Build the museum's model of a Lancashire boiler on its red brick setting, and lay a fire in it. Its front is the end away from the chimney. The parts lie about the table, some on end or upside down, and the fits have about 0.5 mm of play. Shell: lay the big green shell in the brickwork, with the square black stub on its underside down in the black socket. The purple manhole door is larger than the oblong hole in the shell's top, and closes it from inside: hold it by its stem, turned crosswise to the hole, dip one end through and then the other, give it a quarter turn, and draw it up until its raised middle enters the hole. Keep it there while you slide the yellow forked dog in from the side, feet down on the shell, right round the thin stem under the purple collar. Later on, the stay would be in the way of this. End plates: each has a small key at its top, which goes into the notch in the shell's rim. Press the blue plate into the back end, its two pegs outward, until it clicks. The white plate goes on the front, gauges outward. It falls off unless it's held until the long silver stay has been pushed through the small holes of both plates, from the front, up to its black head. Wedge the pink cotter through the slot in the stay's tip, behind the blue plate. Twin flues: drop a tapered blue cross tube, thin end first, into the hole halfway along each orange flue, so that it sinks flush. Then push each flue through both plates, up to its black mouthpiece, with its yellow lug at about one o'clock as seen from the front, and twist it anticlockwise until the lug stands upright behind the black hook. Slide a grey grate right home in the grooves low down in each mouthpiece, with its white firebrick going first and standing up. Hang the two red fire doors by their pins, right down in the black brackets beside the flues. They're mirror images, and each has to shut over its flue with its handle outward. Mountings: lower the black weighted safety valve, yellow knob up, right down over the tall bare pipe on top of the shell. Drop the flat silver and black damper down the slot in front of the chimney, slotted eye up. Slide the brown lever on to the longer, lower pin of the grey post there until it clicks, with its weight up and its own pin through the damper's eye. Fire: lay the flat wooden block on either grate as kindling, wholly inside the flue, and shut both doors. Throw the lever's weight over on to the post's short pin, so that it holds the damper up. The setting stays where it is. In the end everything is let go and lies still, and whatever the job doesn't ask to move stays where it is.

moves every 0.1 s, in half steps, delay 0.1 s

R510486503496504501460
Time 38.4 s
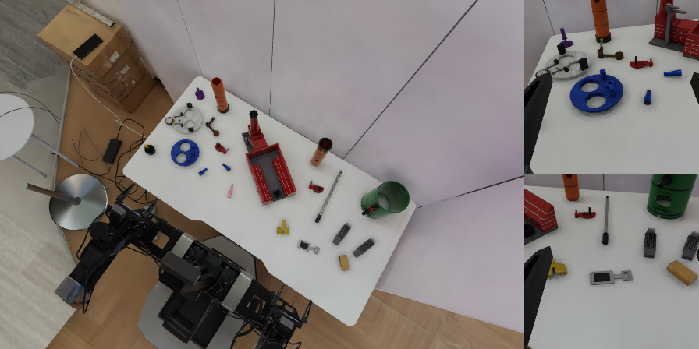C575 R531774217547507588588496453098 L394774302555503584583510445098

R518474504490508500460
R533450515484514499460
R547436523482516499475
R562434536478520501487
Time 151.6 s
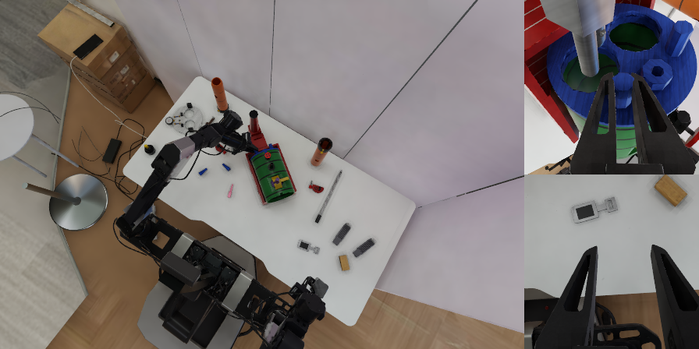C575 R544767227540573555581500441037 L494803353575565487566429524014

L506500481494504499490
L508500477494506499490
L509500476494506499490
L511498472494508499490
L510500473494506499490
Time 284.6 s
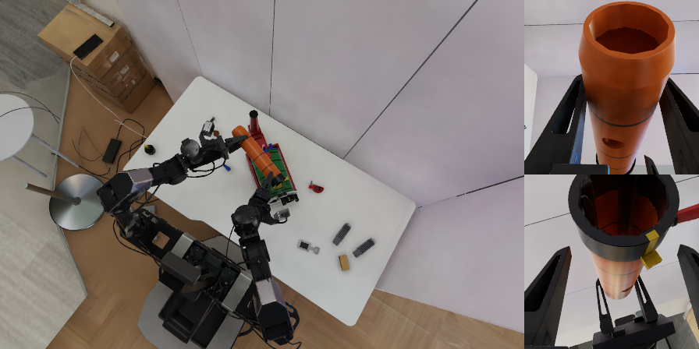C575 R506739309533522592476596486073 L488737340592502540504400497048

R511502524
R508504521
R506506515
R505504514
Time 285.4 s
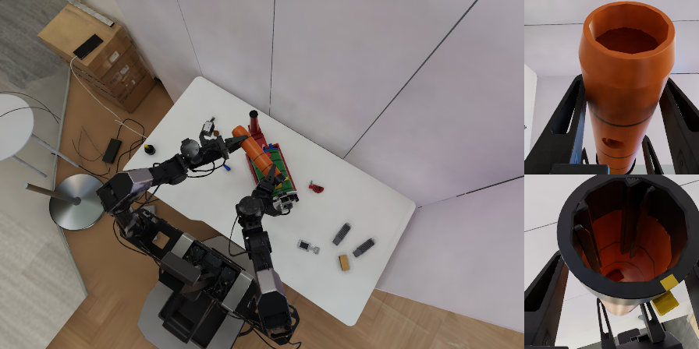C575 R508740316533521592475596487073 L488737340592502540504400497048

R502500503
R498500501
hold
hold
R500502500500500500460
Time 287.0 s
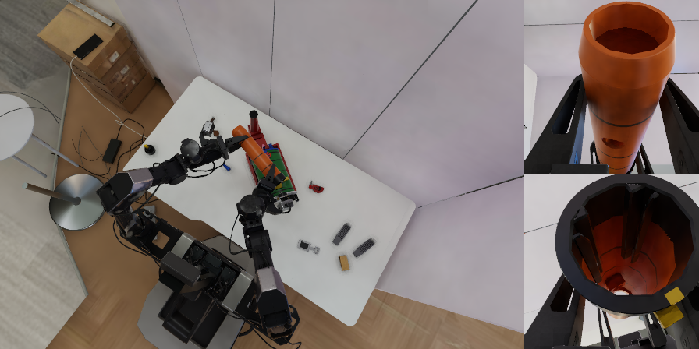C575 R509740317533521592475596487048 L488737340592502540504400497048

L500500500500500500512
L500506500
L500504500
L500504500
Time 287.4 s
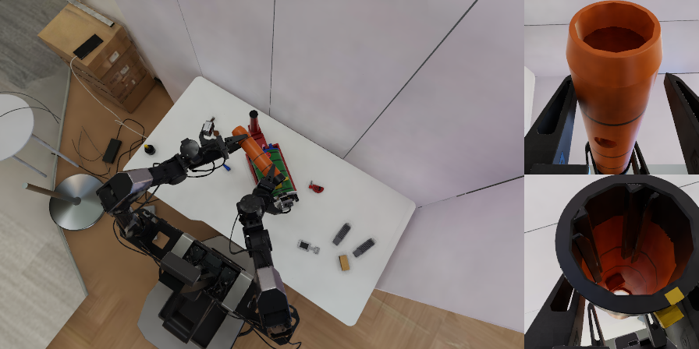C575 R509741317533521592475596487048 L488736340592501540503400497060

L500504500
L500504500
L500504500
hold
L486502495
L474502492
L466498488
L464496489
L463498490
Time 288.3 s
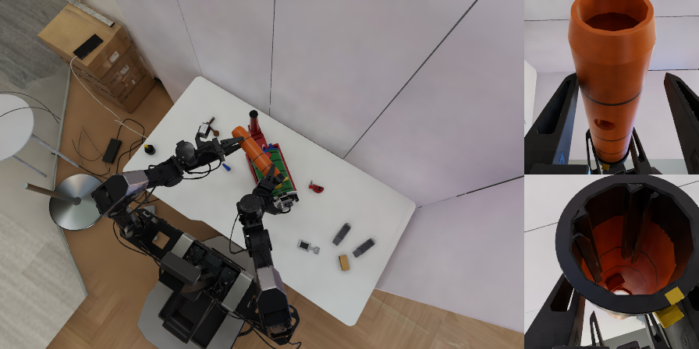C575 R509741317533522592475596486048 L484736338592502539503400497060

L464500489
L466502488
L466502488
L478502494
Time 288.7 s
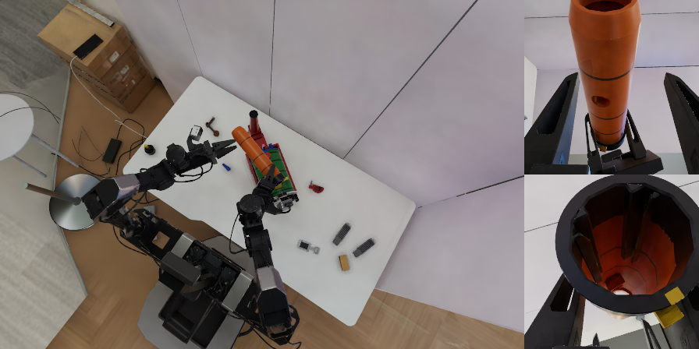C575 R509741317533522592475596486048 L477736335592501539503400497060

L490504500
L498504501
L498506501
L498504501
L498504501
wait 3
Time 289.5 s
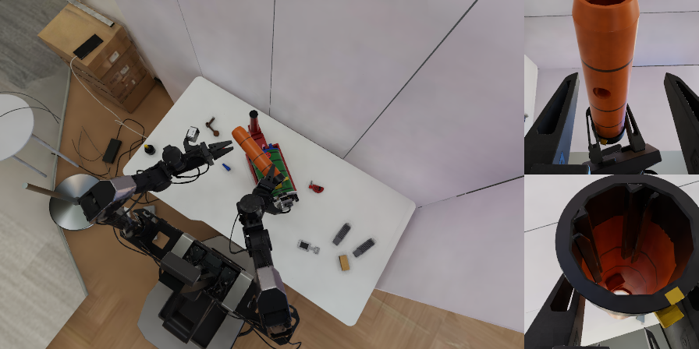C575 R509741317533522592475596486048 L475736334592501539503400497060

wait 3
R508506494496498501490 L492500499506498505500
R518514487490496503490 L483500497510498510500
R533540478476496505490 L496522511519500526500
R541560472469494508490 L511546524528502541500
R544572462462494513490 L525564531531504549500
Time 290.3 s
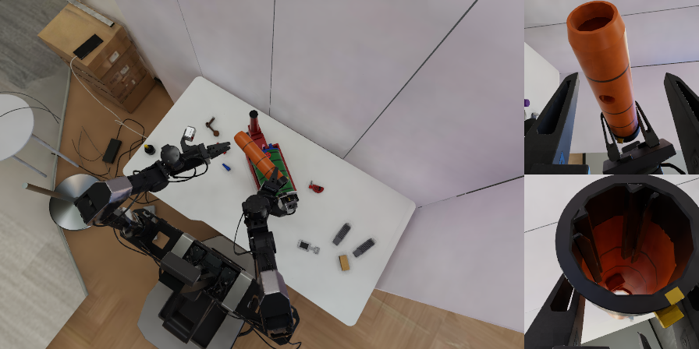C575 R512745314529531590474594476048 L473738335591509540516402485060

R544574455462496516490 L529572533532506551500
R539572449464498519490 L528572531532510551500
R534574445464498522490 L525572531532514551500
R524576442465496526490 L520572527532518551500
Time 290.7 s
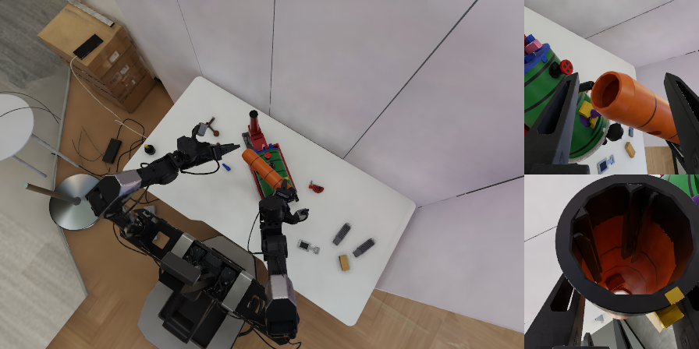C575 R519759306520555581466581453048 L478752340587531539546421460060

R519574441467498529490 L517574527531520552500
R512570439468500531490 L512574523530522550500
R505568436468500534490 L508572521528526549500
R497564435470500537490 L503574518526530548500
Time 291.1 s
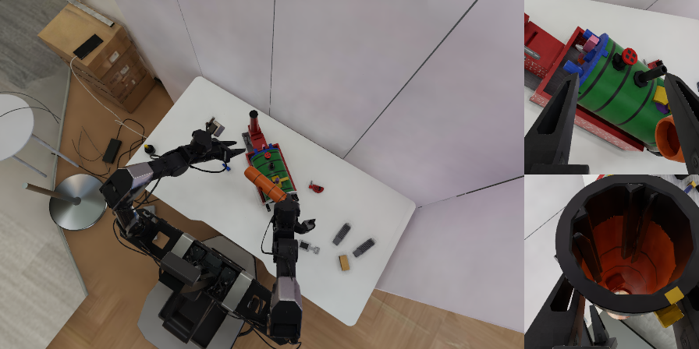C575 R521772295504574567453561436048 L480766344578552536561454435060

R494562435471502539490 L500574517524532549500
R490556433471504541490 L498572514523534548500
R487550432471506541490 L496570511520536545500
R483540433472508543490 L490568507518540544500
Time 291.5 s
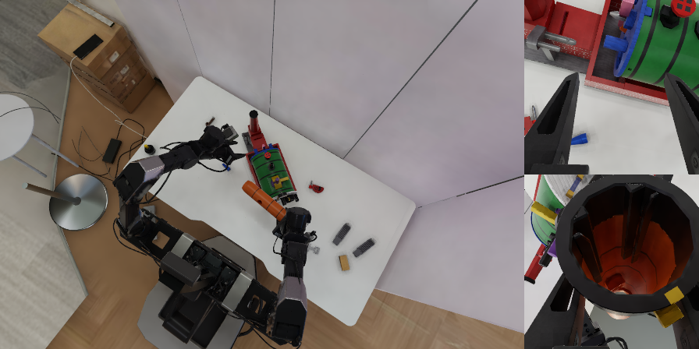C575 R519782283483583553439534428048 L479780346565570530552488415060

R480534433473508545490 L485568506516542545500
R479526434473510545490 L482564503514546542500
R477522435473512547490 L481564501511548539500
R475514439476512548490 L477560499508548538500
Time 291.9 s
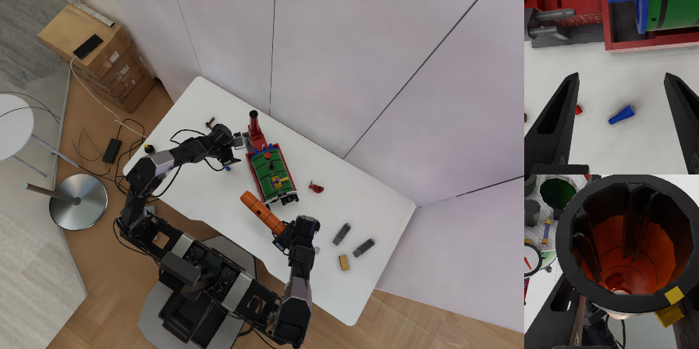C575 R515787271460582542430502428048 L475792347549584521521511403060

R476508441474514546490 L476560498506550538500
R478504444473516547490 L474556495503552535500
R481502447472518550490 L471554494502554533500
R491502454473522547490 L468552491498556531500
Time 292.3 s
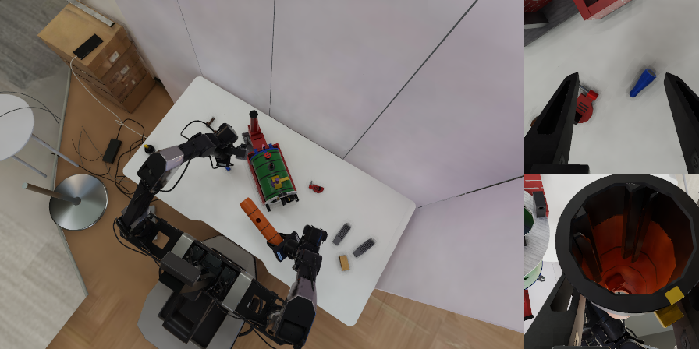C575 R510787262439571535429470437048 L470803345532594509480516403060

R499502458470524544490 L470552490495556531500
R528518467467524532490 L470554490493552528500
R554534475465526521490 L472554489492550523500
R567546480467520509490 L481540491493532515500
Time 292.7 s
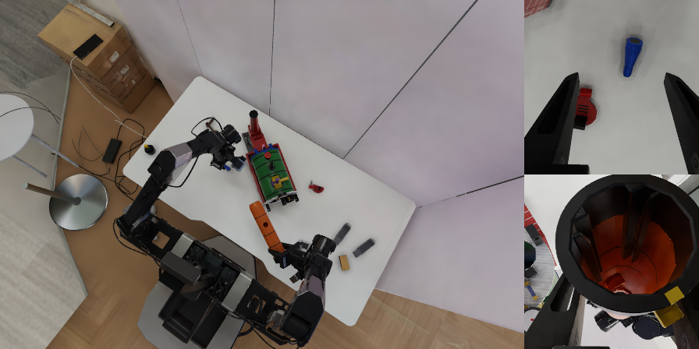C575 R513789255428561534431443456048 L463812343514599497441506420060

R569548482471514501490 L489528496496516508500
R548534487478508501490 L499514498498506501500
R527520490486504501490 L501508502
R511508492491502502490 L501506502
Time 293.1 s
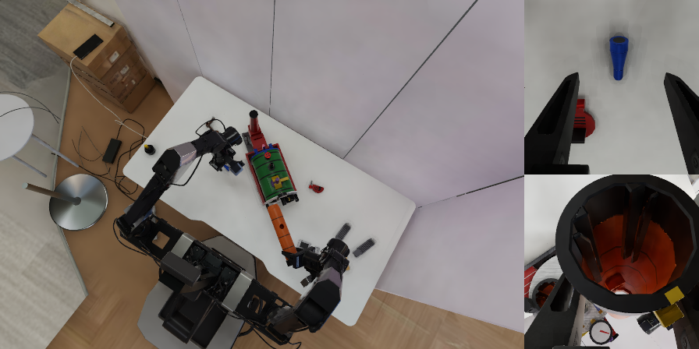C575 R524797252432567530427438471048 L462816342509599493432501427060

R505504494495502504490 L500504500
R499502496 L500504500
R496502495
R495500496
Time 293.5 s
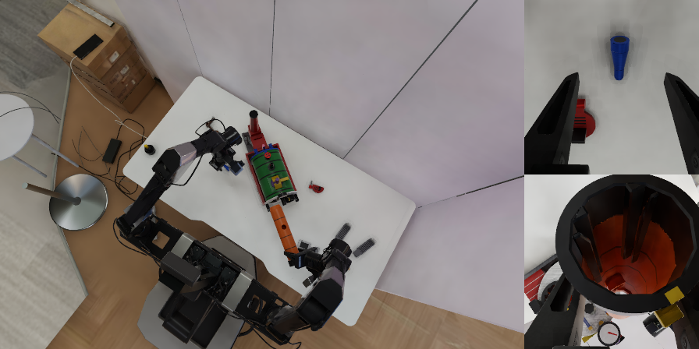C575 R526798252432568529426438473048 L461817342509599494432501427060

R495500496
R495500496
R496500498
hold
hold
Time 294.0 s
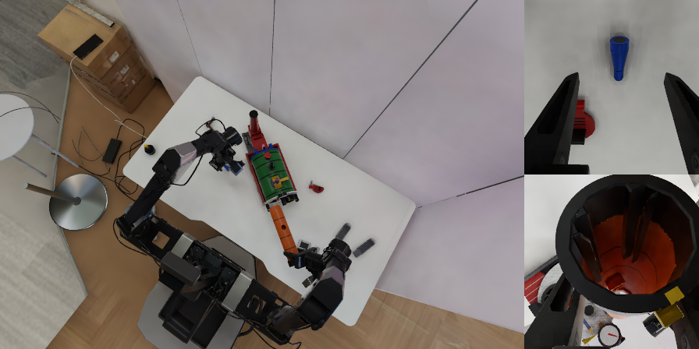C575 R526798252431567528427437474048 L461817342509599493432501427060

hold
hold
L505522496500500500478
L507538492498500501478
L503538488497500502487
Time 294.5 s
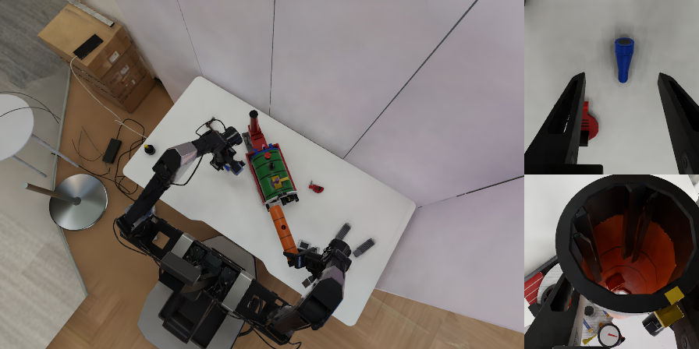C575 R526798252431567528427436474048 L462819342510599494432502427046

L501532492
L504528492
L504526492
L501524492
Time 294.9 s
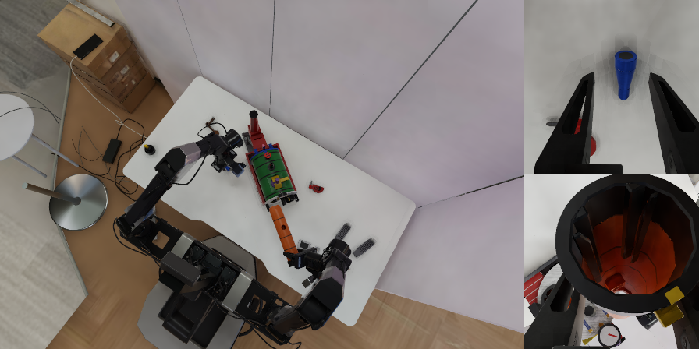C575 R526798252431567528427436474048 L462825342510599493432502426039

L500516493
L501514494
L501514494
L501518494
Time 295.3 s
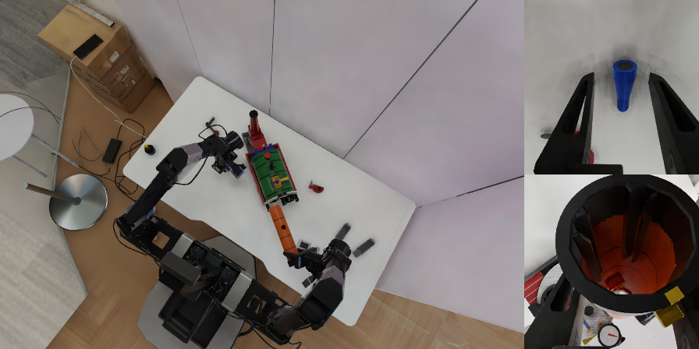C575 R526798252431567528427436474048 L462828342509599493432501426039

L502518493
L501512494
L501504494
L501500494
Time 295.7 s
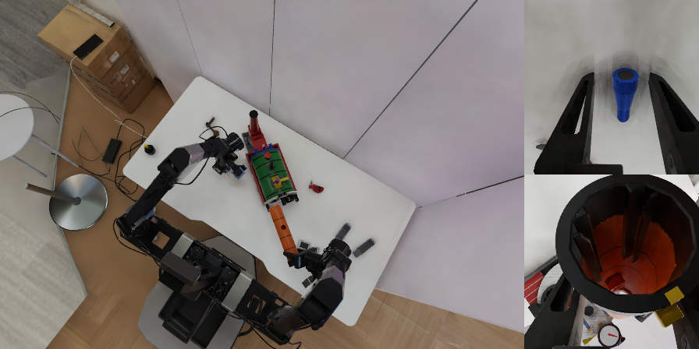C575 R526798252431567528427436474048 L463830342509599493432501426039

L502500496
L502500496
hold
hold
L500500500500500500461
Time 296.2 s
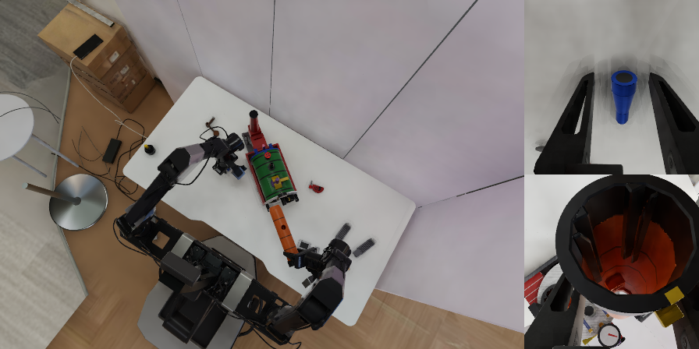C575 R526798252431567528427436474048 L463831341509599493432501427039

L500500500500500500461
L500500500500500500475
L500500500500500500484
L500500500500500500484
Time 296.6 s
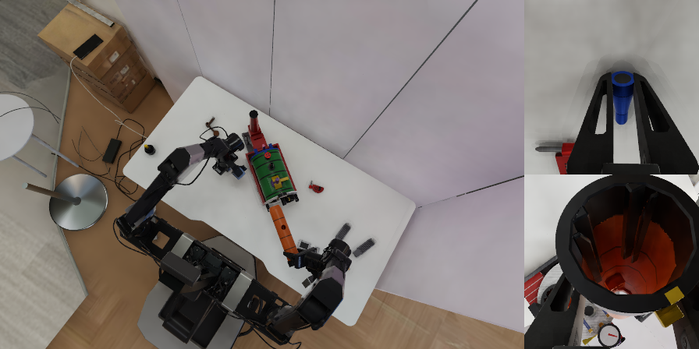C575 R526798252431567528427436474048 L463831341509599493432501427016

L500500500500500500484
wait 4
L507474500507498500490
L512450499512496499490
L536424491530488490490
L555410487547480483490
L564410473551478475490
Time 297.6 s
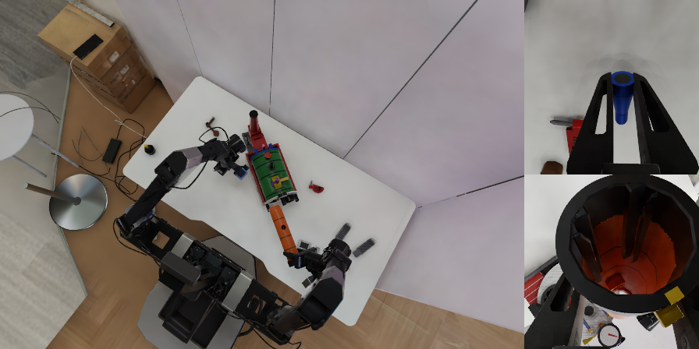C575 R526798252431567528427436474048 L466822341511599507439513422016

L562418466547476470490
L558428467539470462490
L558432467532468456490
L558434467524468452490
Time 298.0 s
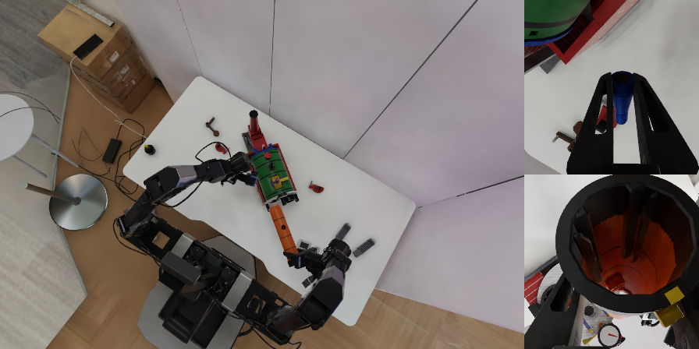C575 R526798252431567528427436474048 L479807336527587541464549420016

L561434468519468449490
L558434467514468445490
L555434464510470443490
L548432457504472442490
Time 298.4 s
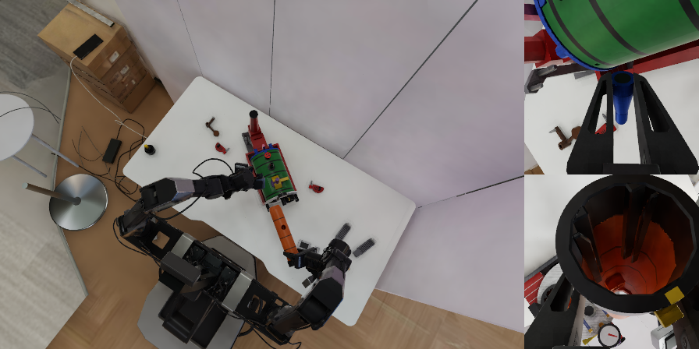C575 R526798252431567528427436474048 L491795331543568560506564423016

L546430454500474440490
L544432445496480438490
L546436438494486438490
L553454421490498446490
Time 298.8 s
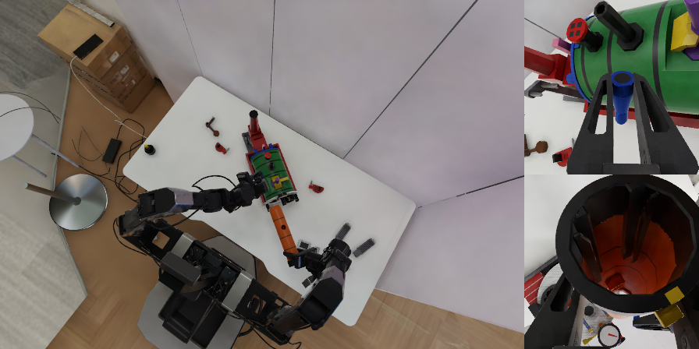C575 R526798252431567528427436474048 L500782322556547568546551427016

L561468408486508451490
L564478395485518459490
L565488390485524466490
L561490383483528467490
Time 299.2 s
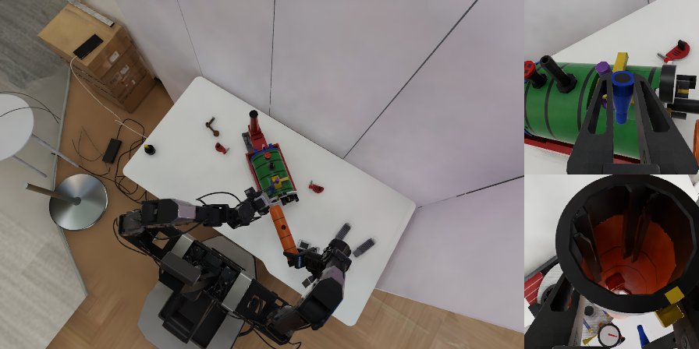C575 R526798252431567528427436474048 L512775304573531560554526420016

L557490381483530467490
L543498384486530471490
L533510386485528473490
L517524425491518484490
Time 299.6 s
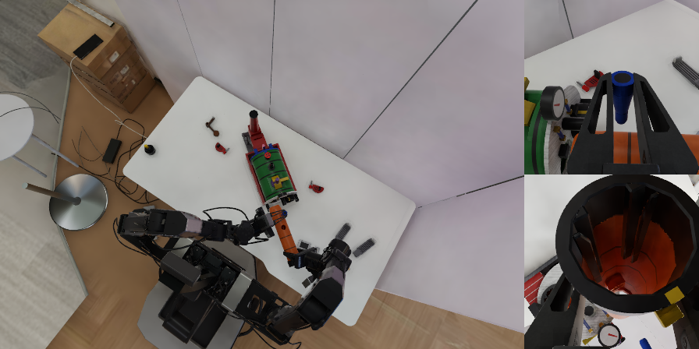C575 R526798252431567528427436474048 L522773281589519541541505409016

L504534462496508495490
L498526491
L498514501
L500504503
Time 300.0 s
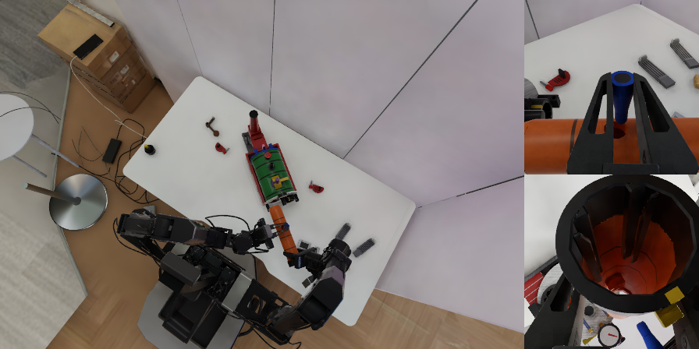C575 R526798252431567528427436474048 L523778273593516534535500406016

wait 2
L500502503
L498504507
L498506511503500500490
L498508514
